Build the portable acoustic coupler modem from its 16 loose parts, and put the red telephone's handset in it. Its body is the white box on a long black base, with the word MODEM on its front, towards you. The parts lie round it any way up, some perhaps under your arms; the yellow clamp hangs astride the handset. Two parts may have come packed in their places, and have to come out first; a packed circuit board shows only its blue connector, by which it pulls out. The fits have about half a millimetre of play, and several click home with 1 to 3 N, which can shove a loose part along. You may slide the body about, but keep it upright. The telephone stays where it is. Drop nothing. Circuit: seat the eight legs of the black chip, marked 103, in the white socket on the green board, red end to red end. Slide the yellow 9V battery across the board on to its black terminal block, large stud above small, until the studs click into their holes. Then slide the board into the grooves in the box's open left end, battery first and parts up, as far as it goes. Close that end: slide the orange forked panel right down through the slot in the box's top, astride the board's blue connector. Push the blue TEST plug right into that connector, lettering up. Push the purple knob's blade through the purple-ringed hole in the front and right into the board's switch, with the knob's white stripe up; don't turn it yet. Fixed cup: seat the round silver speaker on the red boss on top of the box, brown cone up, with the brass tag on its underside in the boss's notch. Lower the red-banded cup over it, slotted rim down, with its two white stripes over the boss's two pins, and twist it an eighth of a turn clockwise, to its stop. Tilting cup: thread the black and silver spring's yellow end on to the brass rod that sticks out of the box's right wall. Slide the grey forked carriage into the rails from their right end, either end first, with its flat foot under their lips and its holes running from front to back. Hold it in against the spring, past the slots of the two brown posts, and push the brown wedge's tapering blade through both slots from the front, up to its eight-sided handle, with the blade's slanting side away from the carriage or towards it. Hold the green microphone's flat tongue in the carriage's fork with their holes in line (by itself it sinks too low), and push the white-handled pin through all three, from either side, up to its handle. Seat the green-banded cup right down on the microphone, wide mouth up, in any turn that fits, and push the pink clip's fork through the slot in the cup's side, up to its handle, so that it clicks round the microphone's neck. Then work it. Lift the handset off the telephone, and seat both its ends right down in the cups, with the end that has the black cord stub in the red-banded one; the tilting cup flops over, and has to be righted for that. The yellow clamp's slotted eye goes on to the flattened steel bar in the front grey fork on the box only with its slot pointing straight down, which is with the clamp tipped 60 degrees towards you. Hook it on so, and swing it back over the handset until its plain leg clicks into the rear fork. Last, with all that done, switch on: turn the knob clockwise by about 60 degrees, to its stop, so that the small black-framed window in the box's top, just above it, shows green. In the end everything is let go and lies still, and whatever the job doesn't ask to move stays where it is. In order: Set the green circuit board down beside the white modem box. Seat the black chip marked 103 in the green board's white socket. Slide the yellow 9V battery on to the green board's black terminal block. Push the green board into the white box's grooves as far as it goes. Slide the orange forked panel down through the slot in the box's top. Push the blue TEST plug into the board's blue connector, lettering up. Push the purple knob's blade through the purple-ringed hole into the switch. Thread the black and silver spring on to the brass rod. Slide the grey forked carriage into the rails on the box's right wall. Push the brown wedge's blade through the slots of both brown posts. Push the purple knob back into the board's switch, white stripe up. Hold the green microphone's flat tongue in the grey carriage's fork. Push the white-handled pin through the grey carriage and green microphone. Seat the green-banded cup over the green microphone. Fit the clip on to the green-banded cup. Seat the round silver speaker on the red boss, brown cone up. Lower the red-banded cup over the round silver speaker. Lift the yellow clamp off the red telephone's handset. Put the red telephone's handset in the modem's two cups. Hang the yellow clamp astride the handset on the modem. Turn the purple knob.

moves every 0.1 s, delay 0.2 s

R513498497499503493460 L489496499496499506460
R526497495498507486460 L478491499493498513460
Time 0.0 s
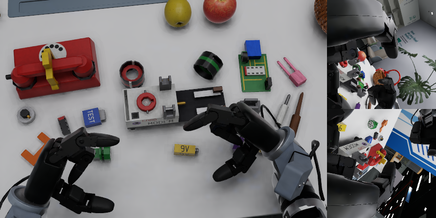C571 R511662289411522459456432559096e554653253 L480646279599512491486567427095e452651224

R534493494499508480468 L469486499491497517469
R534490497501509480484 L467483500491496517484
R535489497501509480494 L467483501491495517493
R536490497500510480500 L466482501491495517500
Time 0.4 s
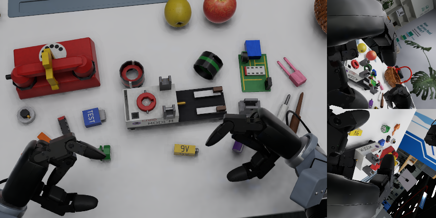C571 R522663286415541466448446566058e563650244 L470644277594531490474551418058e443644220

R537490497500510479500 L466482501492495517500
R537490497500510479500 L465482501492496518500
R538490497501510479500 L465482501492496518500
R538490497501510479500 L464482501492495518500
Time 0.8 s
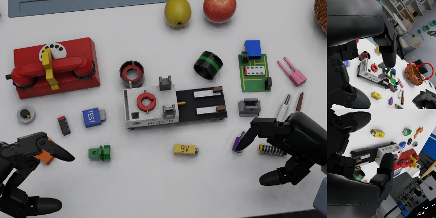C571 R534662285425561473443462573058e571644236 L459640276586549487467533412057e435633217

R539490497501510479500 L464482501492494518500
R540489497500510479500 L463482501493494519500
R527491500501507486500 L474485502496496512500
R525491500501507487500 L476486503497496511500
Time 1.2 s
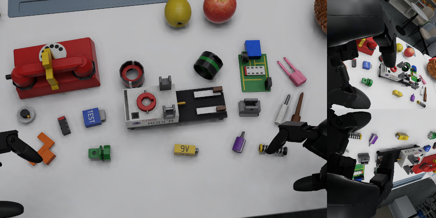C571 R545661283438575479443475578058e576638231 L450637275576563482465516408057e431625217

R524493499501507487500 L477487502497496511500
R527493498501507486500 L476486502496496512500
R519493500502504490500 L483489502499497508500
R516494500501504491500 L485490502499497507500
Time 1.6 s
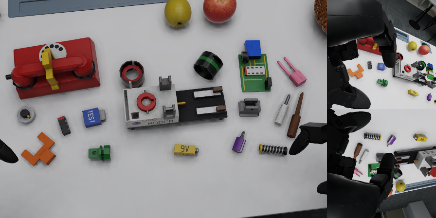C571 R553660282449584483446484583058e578633228 L443634275567571478466504406057e429619218

R515495500501504492500 L485491501499497507500
R516495499500504492500 L485491502499497507500
R515495500501503493500 L486492502500497506500
R513495500501503493500 L488492502500497506500
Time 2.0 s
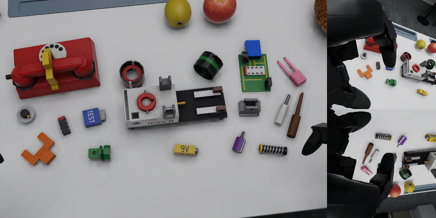C571 R557660282454588484448488584058e578632226 L439632274563574476466498406057e428617219

R513495500501503493500 L488492502500497506500
R513495499500503493500 L489491502500498506500
R512495500501502494500 L489492502500498505500
R509495500501502496500 L491493502501498504500
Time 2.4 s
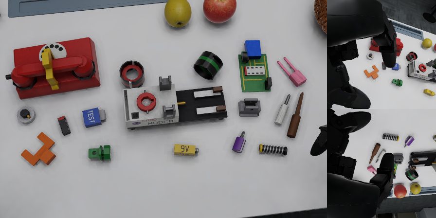C571 R560660282459590485449491586058e578631226 L437632274559576475467494406057e428616220

R507495501501501497500 L493494502502498502500
R505496501 L495494502502498502500
R505496501 L496494502502498501500
R505496501 L496494503502498501500
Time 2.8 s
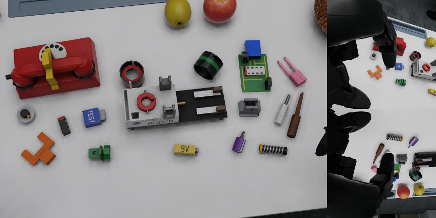C571 R561660282461591485449492586058e579630225 L436631274558577474468492406057e427615220

R504496501 L497494503503499501500
R503497501 L497495502
R502498500 L498497501
L499498501
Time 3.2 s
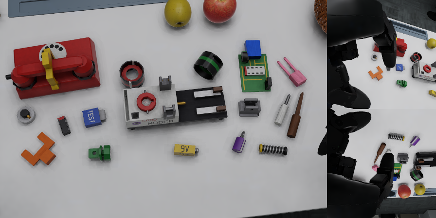C571 R562659282462591486450492586057e579630225 L435631274558578475469493405057e427615221

hold
hold
hold
R493502514500504498481
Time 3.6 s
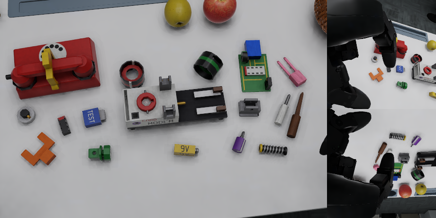C571 R562659282462592486450492586057e579630226 L435630274558578476469494405057e427615221

R487503527500508496481
R484506533500509494485
R488512534499510494494
R491516535499510494500
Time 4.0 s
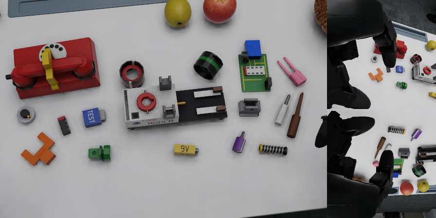C571 R558659290464593489455492589041e579632230 L435630274558578476469494405057e427615221

R493519535499509494500
R494521535498509494500
R495523535498510494500
R495523535498510493500
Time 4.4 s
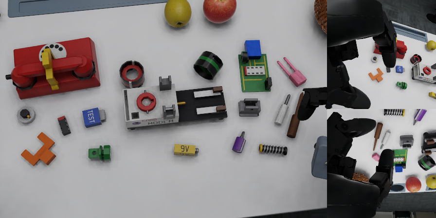C571 R554663303467594493463494593040e578636240 L435630275558578476469494405057e427615221

R496524535499510493500
R497523536499510492500
R497523535499510492500
R497523535499511491500
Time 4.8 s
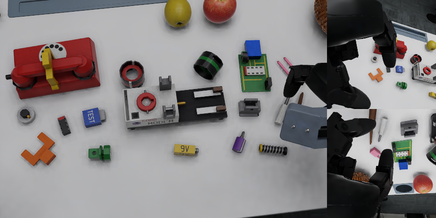C571 R551671317472596496476497597040e572641253 L435630275558578476469494405057e427615221

R497522533500511491500
R498520529500510491500
R499515523500508492500
R499513518501506492500
